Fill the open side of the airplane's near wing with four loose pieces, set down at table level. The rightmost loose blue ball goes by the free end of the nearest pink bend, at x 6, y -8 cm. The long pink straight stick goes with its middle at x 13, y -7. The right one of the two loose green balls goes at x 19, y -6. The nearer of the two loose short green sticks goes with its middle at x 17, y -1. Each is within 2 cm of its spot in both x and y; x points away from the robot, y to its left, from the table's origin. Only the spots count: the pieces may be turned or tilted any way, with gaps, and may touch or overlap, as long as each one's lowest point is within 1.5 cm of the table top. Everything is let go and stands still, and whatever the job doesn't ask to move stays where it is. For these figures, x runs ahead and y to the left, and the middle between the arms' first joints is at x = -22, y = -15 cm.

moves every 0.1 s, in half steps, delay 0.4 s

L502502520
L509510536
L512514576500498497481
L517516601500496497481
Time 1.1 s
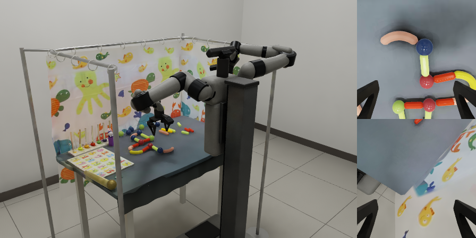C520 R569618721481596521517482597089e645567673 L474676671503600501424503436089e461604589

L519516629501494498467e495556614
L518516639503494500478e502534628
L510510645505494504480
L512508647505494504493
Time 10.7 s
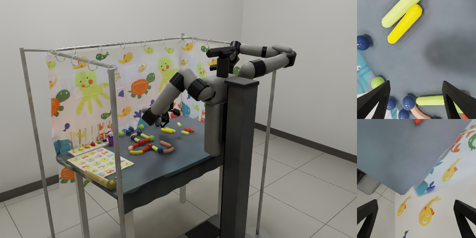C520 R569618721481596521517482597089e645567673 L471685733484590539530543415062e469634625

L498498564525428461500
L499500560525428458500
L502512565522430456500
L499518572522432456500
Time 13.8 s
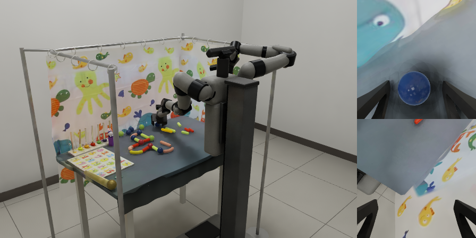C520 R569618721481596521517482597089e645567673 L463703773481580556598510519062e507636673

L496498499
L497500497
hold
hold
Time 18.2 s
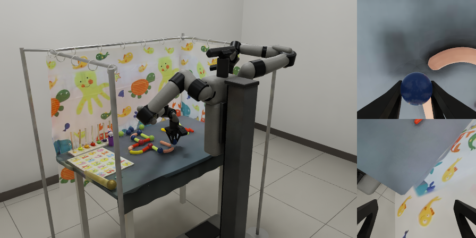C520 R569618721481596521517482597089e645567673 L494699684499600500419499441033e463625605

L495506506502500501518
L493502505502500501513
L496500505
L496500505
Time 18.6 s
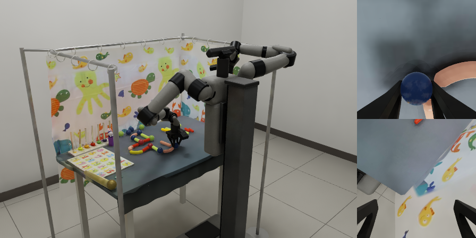C520 R569618721481596521517482597089e645567673 L496703684500600499419500442035e464626606

L496500505
L497500503
hold
hold
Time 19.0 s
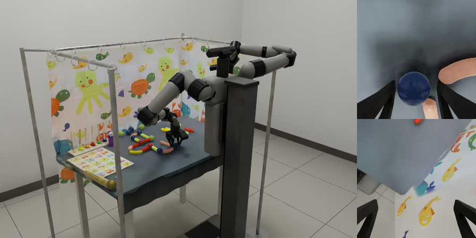C520 R569618721481596521517482597089e645567673 L495704684500600500419500442049e464626606

hold
hold
L500478500
L500454500
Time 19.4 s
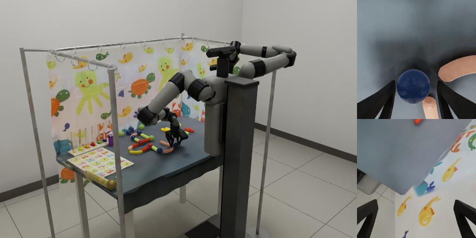C520 R569618721481596521517482597089e645567673 L495704684500600500419500442049e464626606

L487418518509494505500
L466392537517486514500
L437418565533464520506
L426458581546448523506e497484482
L427492580548436515507e507512485
L443502567546436502500
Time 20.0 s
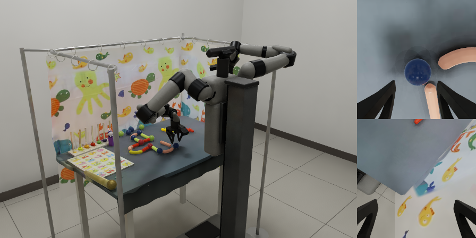C520 R569618721481596521517482597089e645567673 L495694686499600504420501440049e463623605

L449502567548432493506
L454502566546432486500
L457502563545432478500
L458504559546432474500
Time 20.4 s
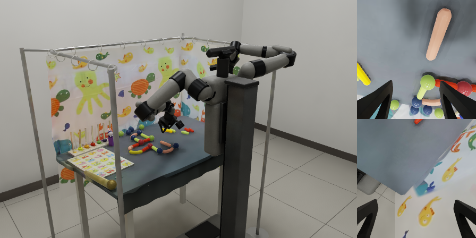C520 R569618721481596521517482597089e645567673 L478685703478593530448515416057e462621603

L463504555546434471500e547578535
L467504554544436467500e555578544
L466500552544436461500
L469500552546436458500
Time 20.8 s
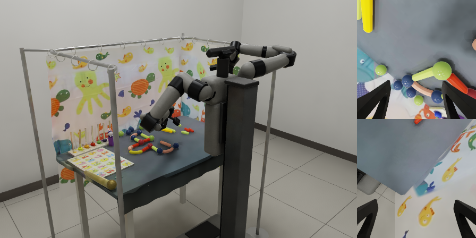C520 R569618721481596521517482597089e645567673 L467684717467582547494548412061e469635605

L477506549545440454500
L480508546544440451500
L477504546544440451500
L481506547544442448500
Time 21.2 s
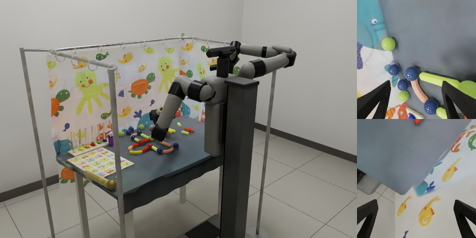C520 R569618721481596521517482597089e645567673 L457683727460573555543568441061e480651613

L482508545543444447500
L481508544544444445500
L477520554543446447500
L474532562541450448500
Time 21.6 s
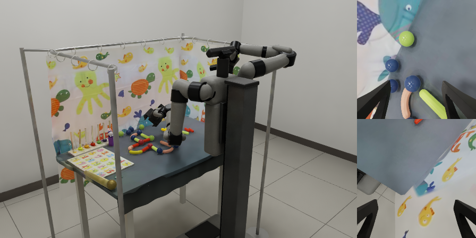C520 R569618721481596521517482597089e645567673 L450684736457568560579560489061e499663628

L485532555526470467500
L491522545513488485500
L495508527505498497500
L494490513e486496501
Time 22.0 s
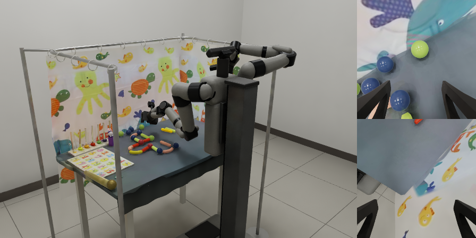C520 R569618721481596521517482597089e645567673 L443689744456565562589526537061e516663647

L499482510e487500497
L498488506
L502494504
L502492504
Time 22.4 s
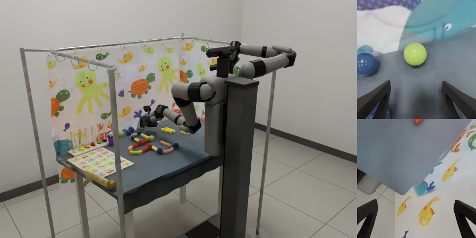C520 R569618721481596521517482597089e645567673 L442696750457566562587512547061e520657657

L502492504
L502494504
L499496502
hold
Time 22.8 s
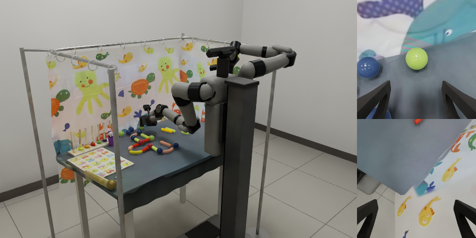C520 R569618721481596521517482597089e645567673 L441695750457565562587512548061e519657657

hold
hold
L494506513502494501500
L487512528502488501500
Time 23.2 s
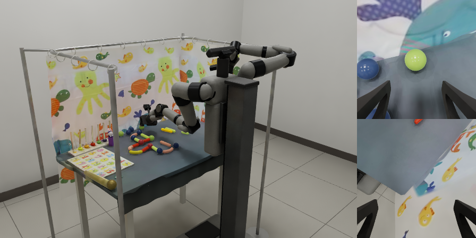C520 R569618721481596521517482597089e645567673 L441694751457565563587512547061e518657657

L487518536503486503500
L483514533505484504500e476468532
L487514528504488501500e468472522
L482512521502492501500
L478514513500494503500
L487516512
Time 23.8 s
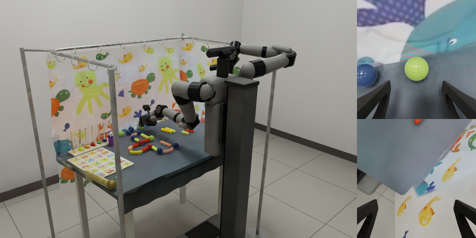C520 R569618721481596521517482597089e645567673 L439697755451563560583513554061e517653662

L493508518e468480507
L490504515e466478506
L487504502
L494502498
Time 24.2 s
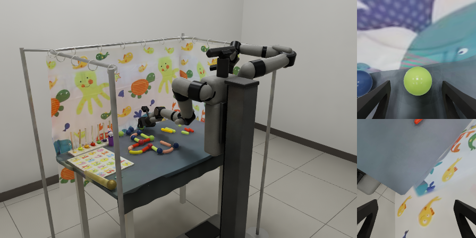C520 R569618721481596521517482597089e645567673 L436701759447562557580514559061e511648666

L495504496
L498506496
L498504496
L498504496
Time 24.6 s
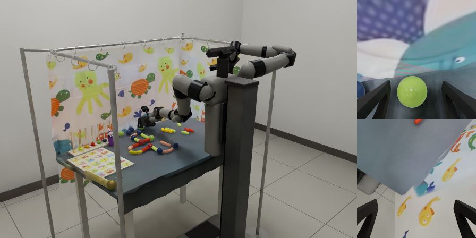C520 R569618721481596521517482597089e645567673 L435701762447562558580513558061e507644667

L500506497
hold
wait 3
L500502500500500500464
L500500500500500500464
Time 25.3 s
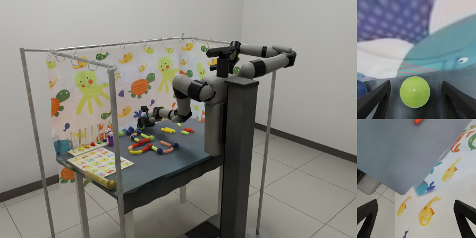C520 R569618721481596521517482597089e645567673 L435701761447562558580514559061e507644667

L500500500500500500477
L500498500500500500492
L500498500500500500492
L502498501500500500492
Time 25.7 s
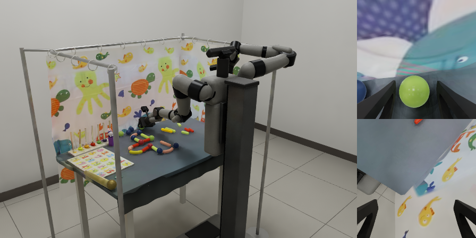C520 R569618721481596521517482597089e645567673 L435701761447562558580514559041e507644667

L511482491
L521466478
L540454463500522506490
L551460446500544513490
L540478432495560525490
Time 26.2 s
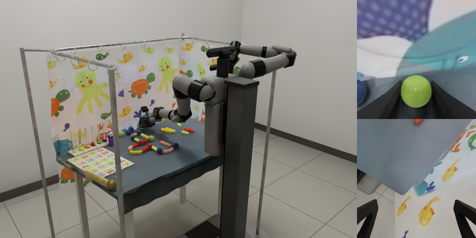C520 R569618721481596521517482597089e645567673 L434700761446562558579514559034e508646666

L534496432489570528490
L530496437486576532490e411522358
L534486445486578535490e405496372
L540490447483578535490
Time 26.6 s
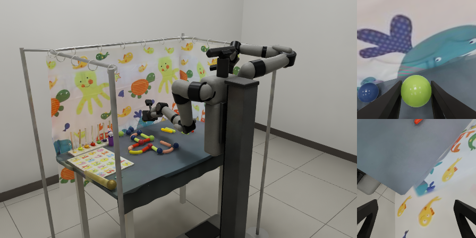C520 R569618721481596521517482597089e645567673 L443686756456555571589518541034e511658652

L532488443480574536490
L535494443476574535490
L534498442472574536490
L534498442469572537490
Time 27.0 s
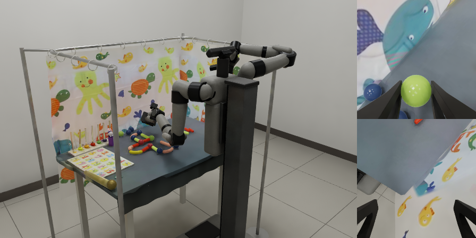C520 R569618721481596521517482597089e645567673 L449686744485556582592539490034e496663626

L532498441466570537490
L531498442462566539490
L526498441459564542490
L524498441455562541490
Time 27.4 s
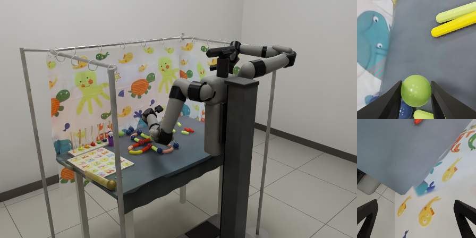C520 R569618721481596521517482597089e645567673 L456685733511569572562552441034e480653612

L521498442454560539490
L521506442452554541490
L521518439449550541490
L520536452465532526490e485456524
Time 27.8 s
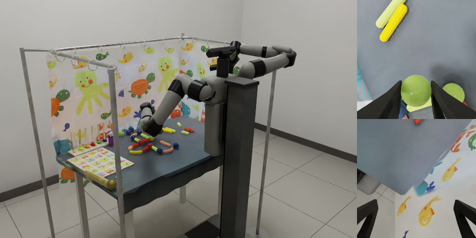C520 R569618721481596521517482597089e645567673 L464686721519589542513540409034e469640610

L515546470484516513490e490466512
L496546483495504509490
L489546491
L496538499
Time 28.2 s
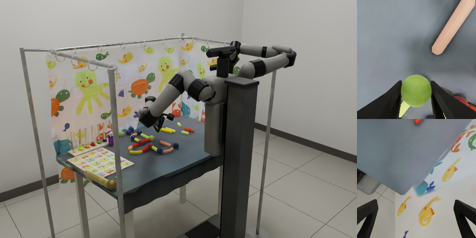C520 R569618721481596521517482597089e645567673 L470689708505600505471506404034e464631614

L503536500e501496511
L508532499e498490512
L504524498
L495504506502498501518
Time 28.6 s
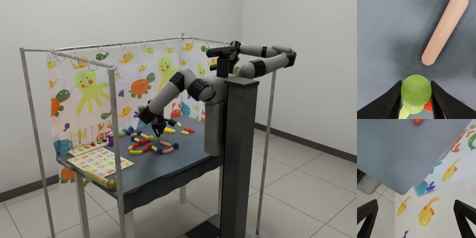C520 R569618721481596521517482597089e645567673 L469696706499600501467501405034e463628616

L496504502500498500518
L497502500500500500513
hold
hold
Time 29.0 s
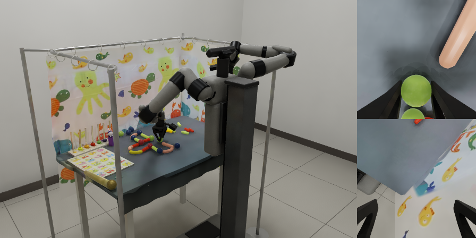C520 R569618721481596521517482597089e645567673 L471703705501600500466500406035e464628617

hold
hold
hold
hold
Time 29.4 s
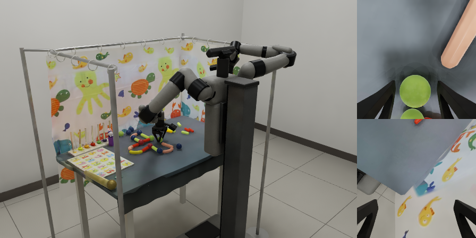C520 R569618721481596521517482597089e645567673 L471703705501600500467500406050e464627617

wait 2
L500482500
L500462500
L509426511
L516402519500502503500
L551418551500508503493e492460546
L580450576500510503493e505476580
L608480586500514500492
L611488589501514498500
L606498588500514500500e543500607
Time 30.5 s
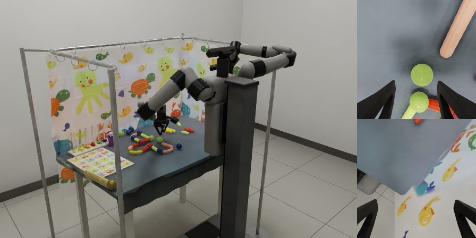C520 R569618721481596521517482597089e645567673 L475690708500600500465500406048e463624620

L608500589500514500500e550488611
L593506582502512501500
L582516573503510500500
L547532537
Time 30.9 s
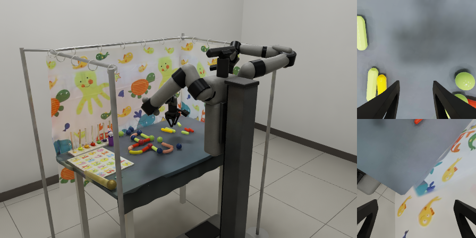C520 R569618721481596521517482597089e645567673 L494686724500600500457500410039e467623637

L521540510e517490523
L502532494e504486508
L497512495
L495488506
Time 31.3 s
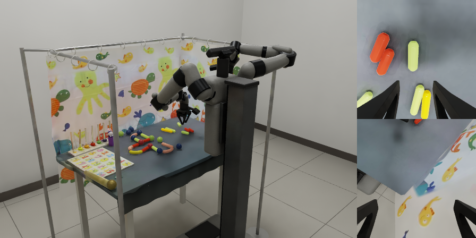C520 R569618721481596521517482597089e645567673 L510688740500600501450501413039e476623654

L499492504
L500494503
L500494503
L500496503
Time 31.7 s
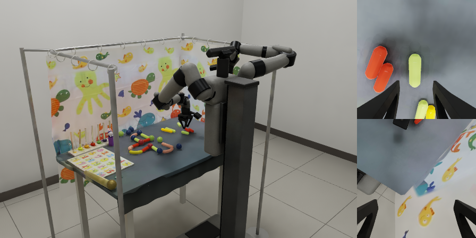C520 R569618721481596521517482597089e645567673 L512695739500600499449499414039e478623656

hold
hold
hold
L500516500
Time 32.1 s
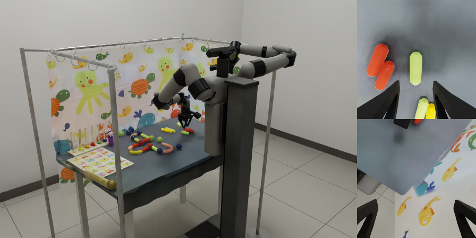C520 R569618721481596521517482597089e645567673 L511694739500600500449500414039e478622656

L499534502500502500500
L497550500
L495558496497504500500
L500548494e512508508
L504536495
L504520495
